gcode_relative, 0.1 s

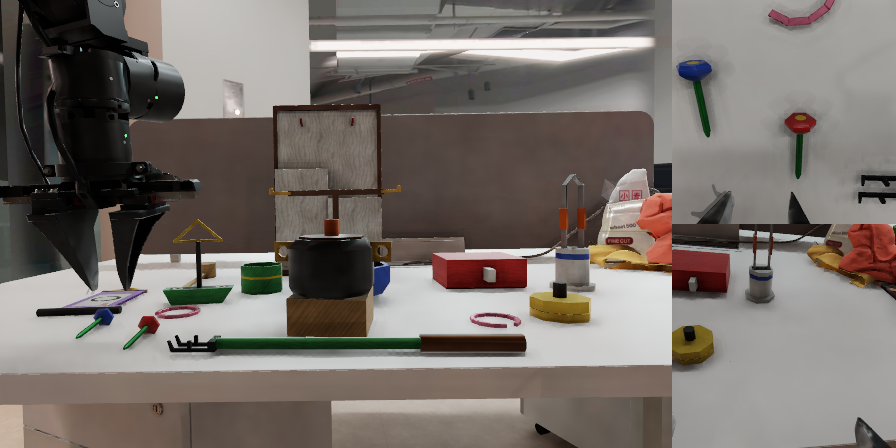R 239 -324 123, 96 -13 -25, -12 -99 7, 87. L 342 204 63, 12 -1 -99, 1 -100 1, 28. Camera -32 -14 118, 100 3 -3, 3 -100 -2

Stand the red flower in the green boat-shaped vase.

T2 G91 G1 X5.2 Y-4.0 Z-3.2 A0.0 B2.4 C0.2 S26.4
